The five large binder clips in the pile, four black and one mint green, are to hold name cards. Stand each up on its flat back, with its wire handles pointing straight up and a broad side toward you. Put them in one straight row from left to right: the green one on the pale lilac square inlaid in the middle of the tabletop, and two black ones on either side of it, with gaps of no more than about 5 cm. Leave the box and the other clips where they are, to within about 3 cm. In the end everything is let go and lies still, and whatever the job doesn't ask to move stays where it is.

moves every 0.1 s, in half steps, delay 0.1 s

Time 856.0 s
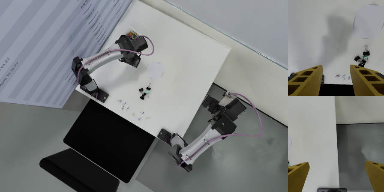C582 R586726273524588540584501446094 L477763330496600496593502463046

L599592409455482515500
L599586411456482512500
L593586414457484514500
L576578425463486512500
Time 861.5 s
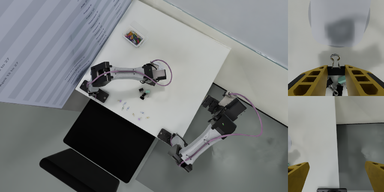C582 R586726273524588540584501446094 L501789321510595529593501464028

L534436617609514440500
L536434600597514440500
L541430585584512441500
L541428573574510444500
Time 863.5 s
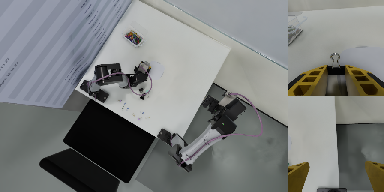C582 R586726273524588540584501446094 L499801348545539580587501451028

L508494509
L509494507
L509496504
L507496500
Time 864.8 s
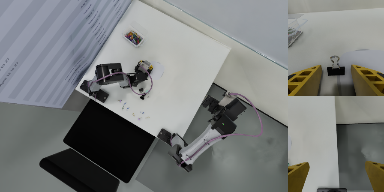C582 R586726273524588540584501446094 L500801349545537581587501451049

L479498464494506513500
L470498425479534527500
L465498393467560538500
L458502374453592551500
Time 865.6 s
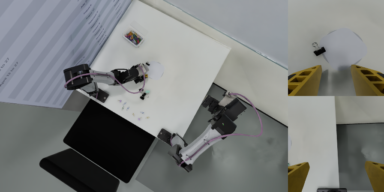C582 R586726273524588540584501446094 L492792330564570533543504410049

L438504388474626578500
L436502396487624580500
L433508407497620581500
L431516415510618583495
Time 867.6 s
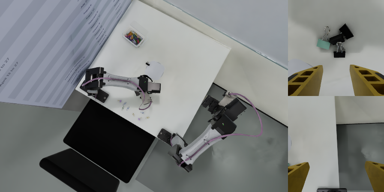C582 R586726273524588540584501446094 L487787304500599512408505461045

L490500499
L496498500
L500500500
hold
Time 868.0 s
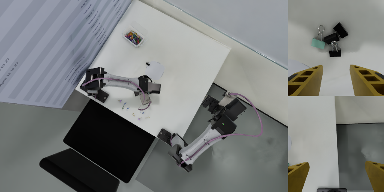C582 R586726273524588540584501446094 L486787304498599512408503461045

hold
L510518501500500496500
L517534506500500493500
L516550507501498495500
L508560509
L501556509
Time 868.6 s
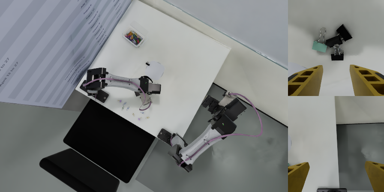C582 R586726273524588540584501446094 L487791304499599512408504461045

L501546509501500497500
L500536507499500498500
L497530507
L495524508
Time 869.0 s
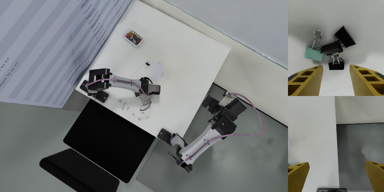C582 R586726273524588540584501446094 L487797304498599513408503461045

L495516508
L500510507
L499510505
L497510507
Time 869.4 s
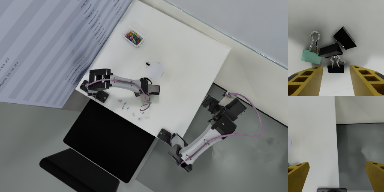C582 R586726273524588540584501446094 L486798304498599513408503461045

L497510507
L497508507
L499504503
hold
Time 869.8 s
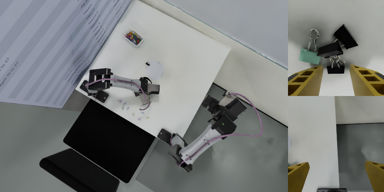C582 R586726273524588540584501446094 L486799305499599513408504461045

hold
hold
hold
L499500498499500503478
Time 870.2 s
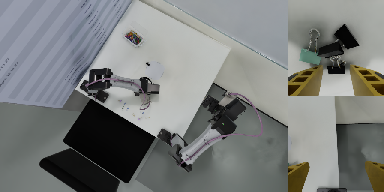C582 R586726273524588540584501446094 L486799305499599513408504461045

L499502498499500503478
L499500498499500503488
hold
hold
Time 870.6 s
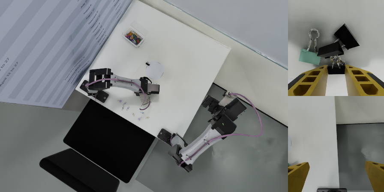C582 R586726273524588540584501446094 L486800305498599513408504461028

hold
L499500498500500500506
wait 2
L498478489485498498500
L497456479471496494500
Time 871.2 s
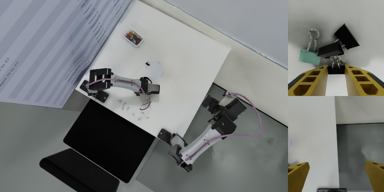C582 R586726273524588540584501446094 L486800305498599512408503461028

L506436499453466479500
L520416523444436464500
L532416562449406449500
L532432581453388444500
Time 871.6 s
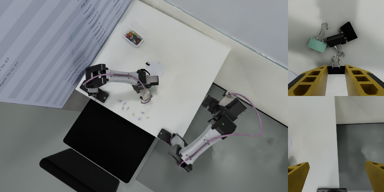C582 R586726273524588540584501446094 L486792309509599490422501438028

L530448589461382437500
L535450598466378432500
L538442608479376422500
L544432621491374415500
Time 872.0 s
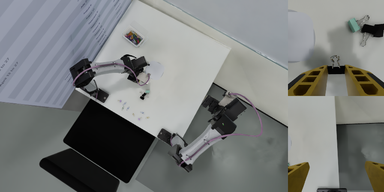C582 R586726273524588540584501446094 L483790322538592490474500403028

L538428631504370409500
L533422641517366406500
L518422648529364408500
L506416652538360408500
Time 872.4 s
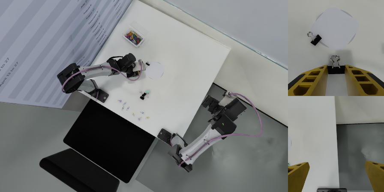C582 R586726273524588540584501446094 L483791336560576524535501406028

L501418639546368412500
L501420623552376418500
L509452597544406437500
L512478579536432451500
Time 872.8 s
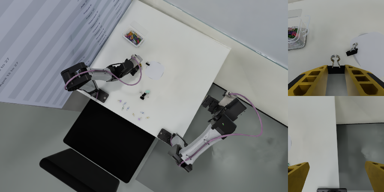C582 R586726273524588540584501446094 L484793349553558562575503434028

L512492556527460463500
L514498536519478473500
L513488522515488475500
L510484517513490478500
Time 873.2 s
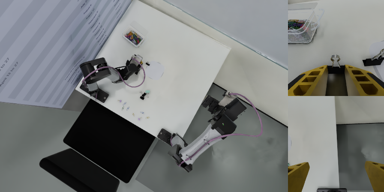C582 R586726273524588540584501446094 L485801356544549575585503448028

L502492511510492485500
L497496507507492491500
L493496504505492492500
L490496503502494496500
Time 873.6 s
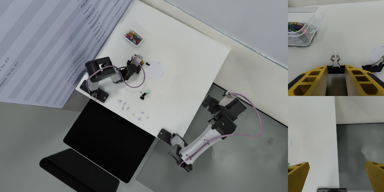C582 R586726273524588540584501446094 L486801357545545577586500449028

L490496503502494496500
L489496502503494498500
L491496501503494498500
L491496501503494498500
L489496502503494498500
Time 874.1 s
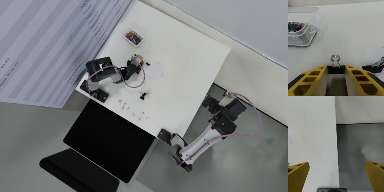C582 R586726273524588540584501446094 L486801357545545577586500450028

L492496502
L497496502
hold
hold
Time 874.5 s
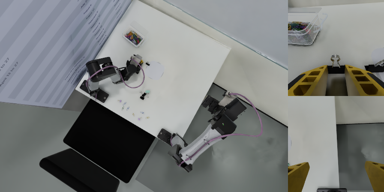C582 R586726273524588540584501446094 L485801357544544579587501451028

hold
hold
L503496501
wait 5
R483508503498492501479 L502496499499500498523
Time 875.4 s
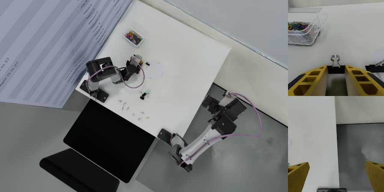C582 R586726273524588540584501446094 L485801357543544579588501452028

R468518505494486501479 L502496499499500498523
R432538510490470503467 L498498497498500501514
R401548517486458504478 L494498494
R378558521485448502467 L483498482495500508500
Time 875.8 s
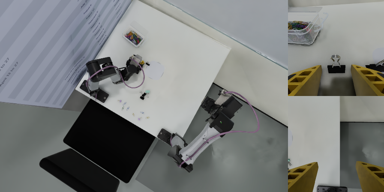C582 R577732275516591538590501457053 L485802357543545579588501452049

R370564524484444500478 L472496472493500511500
R368572525483442499468 L453482456486504520500
R370574528483444499479 L434472448482506525500
R372576532484446496488 L421466456472510528500
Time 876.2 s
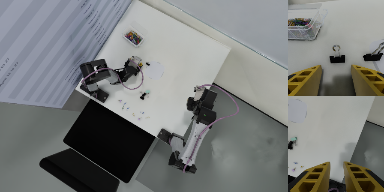C582 R554744279502595530600501492011 L480797351542550576586504450049

R373580533485446495500 L415472467463514531500
R372588534483446494500 L407482472454518536500
R373592533482446492500 L401480475452520540500
R373594533483448491500 L402462468449526540500
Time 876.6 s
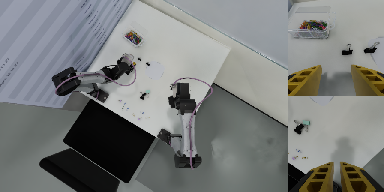C582 R532758283495598519596500526010 L467786350540562567585502447049

R374596531485446490500 L399450462447532536500
R378596526486448488500 L390436468446532534500
R382596524485448486500 L387428470447532532500
R399586518487452487500 L399428479454528528500
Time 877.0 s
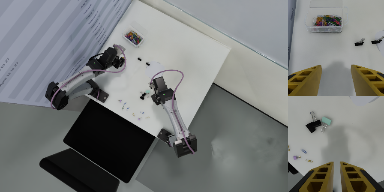C582 R511774287496600506584500554010 L449771353533578553583503444049

R412568520490458487500 L415432485461524521500
R438538521498470492500 L443456487471518515500
R456520517499480494500 L463468489482514508500
R477510509500488496500 L484480489489510502500
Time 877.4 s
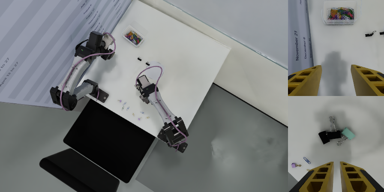C582 R500784289500600500574500567010 L437762356527587543582503443049

R489506504498492497500 L494480494496508498500
R494502501498494497500 L498482497498506497500
R496500500498494497500 L502484496500506496500
R496500500 L505484497500504496500
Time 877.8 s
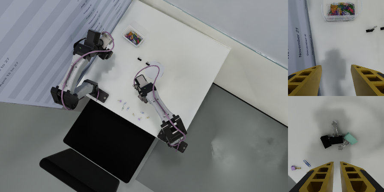C582 R498785290500600500572500569010 L435761355525588539581503441049

L505484497501504495500
L506484499501504495500
L506484499501504495500
R501500495 L504486500
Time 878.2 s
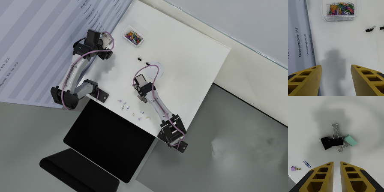C582 R497785290501600501571499570010 L435760355526588539580503440049

R504498495 L503490498
R504500495 L501496497
R502500496
hold
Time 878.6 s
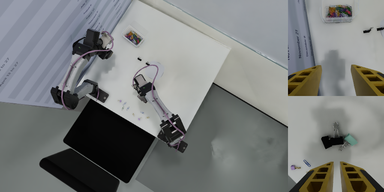C582 R498785290502600500571499571010 L436759355528588539579501439049

hold
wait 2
R497516507504502502500
R492532514505502504500
R494548513
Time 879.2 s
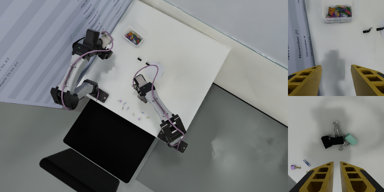C582 R497785290501600501571499571010 L436759355528588539579501439049

R498560508
R499554503501502502500
R499544503
R499534503501502502500
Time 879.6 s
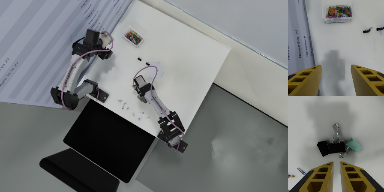C582 R497793290502600500571499571010 L436759355528588539579501439049

R502528499
R503522498
R503516498
R502510499
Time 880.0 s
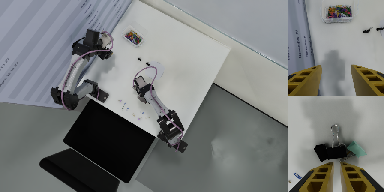C582 R497796290502600500571499571010 L436759355528588539579501439049

R502510499
R502510499
R503510498
R502506499
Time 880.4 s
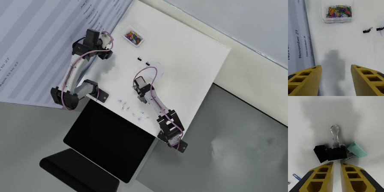C582 R497796290502600500571499571010 L436759355528588539579501439049

R503504501
hold
hold
R496500505499502498500
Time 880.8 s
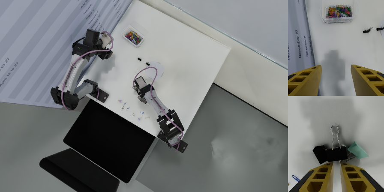C582 R497797290501600500571499571010 L436759355528588539579501439049

R489500509
R482498517
R474492527
R471488529
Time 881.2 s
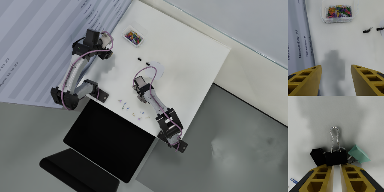C582 R496798292502600499571499570010 L436759355528588539579501439049

R469488526
R478490513
R487492505
R495492499
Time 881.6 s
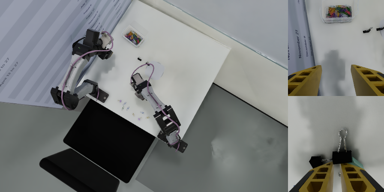C582 R493798295501600500571499570010 L436759355528588539579501439049

R496492498
R495492499
R495492499
R496492500
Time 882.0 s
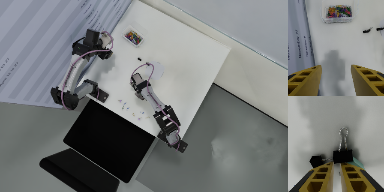C582 R493798295502600500572499570010 L436759355528588539579501439049

R497494499
hold
hold
hold
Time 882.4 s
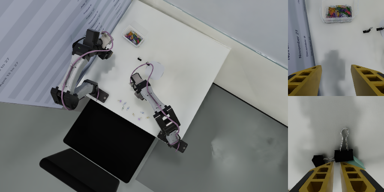C582 R492797295502600499572499570010 L436759355528588539579501439049

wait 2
R505484492496498498500
R511470479491498496500
R509448483481500495500
R505432488474502495500
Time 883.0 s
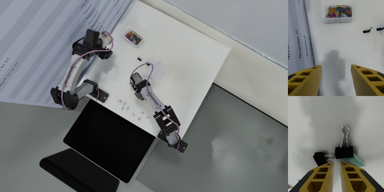C582 R493794294504600496572500570010 L436759355528588539579501439049

R492444518467506499500
R489474532458508499500
R495504531462508499517
R501514521469506499517
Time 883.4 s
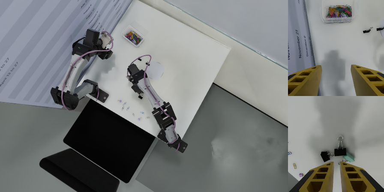C582 R488787304503599487574507567017 L436759355528588539579501439049

R504506502479502501528
R501496502488500503519
R502498496492500502510
R505500492492498502500
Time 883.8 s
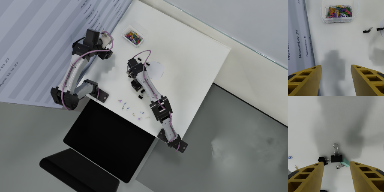C582 R487787306503598482575510566044 L436759355528588539579501439049

R507504491492500502500
R505504492492500502500
R504504495493500504500
R504504495495500503500
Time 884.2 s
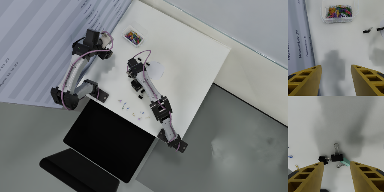C582 R487787306503598481575511565044 L436759355528588539579501439049

R505504497
R505504497
R502504496
R501504495
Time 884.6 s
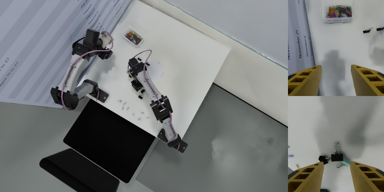C582 R488787306502598480575512565044 L436759355528588539579501439049

R501504495
R502502496
hold
hold
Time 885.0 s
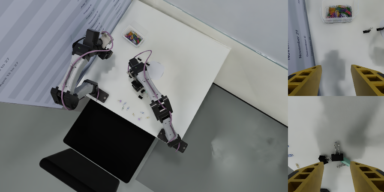C582 R488788305502598479575513565044 L436759355528588539579501439050

hold
R505512492492496491500
R512526486485494483500
R513538483483494480500
R514544485486494480500
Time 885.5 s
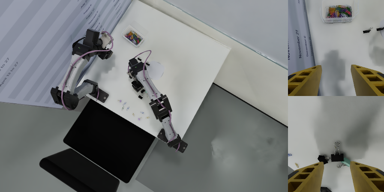C582 R489792304506596473575514565044 L436759355528588539579501439050

R510532485487494482500
R505520488491494485500
R500516493492494486500
R500514496493494488500
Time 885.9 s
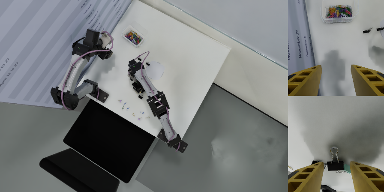C582 R490797302512593466575514565044 L436759355528588539579501439050

R501506497497496490500
R501502497499496494500
R501502497501496495500
R501502497500496493500
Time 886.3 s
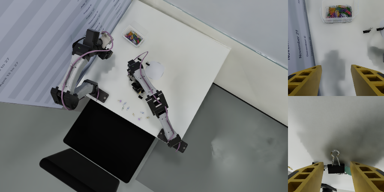C582 R490798302514593465575514565044 L436759355528588539579501439050

R501502497499496494500
R501502497500498496500
hold
hold
hold
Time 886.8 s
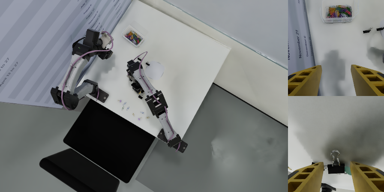C582 R490798302516592465574512566044 L436759355528588539579501439050

hold
hold
hold
R500504500500500500479
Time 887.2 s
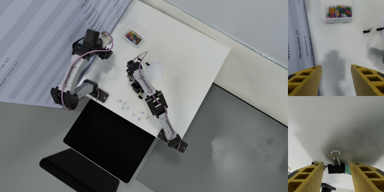C582 R490798302516592465574512566044 L436759355528588539579501439050

R500506500500500500479
R500504500500500500488
hold
hold
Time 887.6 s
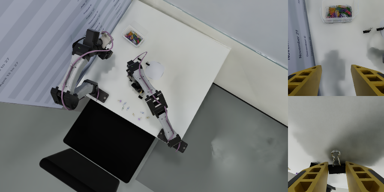C582 R490798302517592465574512567028 L436759355528588539579501439050

hold
R500502500500500500506
hold
R489486516513504511500
R474470531527508521500
R483444561556532539500
R492418593581554554500
R518402620604578562500
R539390649619594560500
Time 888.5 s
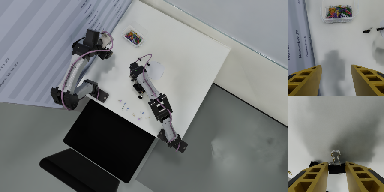C582 R494794303500599485584508554028 L436759355528588539579501439050

R556396650626600548500
R563400646629602537500
R572402637633602524500
R583394632636604514500
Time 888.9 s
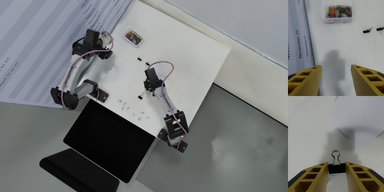C582 R506789312493593536599502512028 L436759355528588539579501439050

R590388624639602503500
R591384611640602494500
R581396594628592485500
R576414581618584479500
